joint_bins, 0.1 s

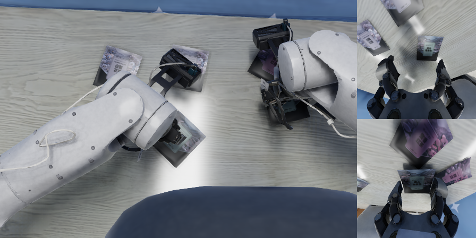R joints -22 -55 3 -83 -14 34 70, 407 -170 36, -1 0 -100, 28 -96 0, 75. L joints 51 -65 -32 -102 52 21 -87, 340 75 71, 10 -9 -99, -58 -81 2, 99. Camera 184 30 1030, 17 1 -99, 5 -100 0

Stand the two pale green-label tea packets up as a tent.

128 128 128 130 128 126 128 135 124 125 134 134 126 130 128 207
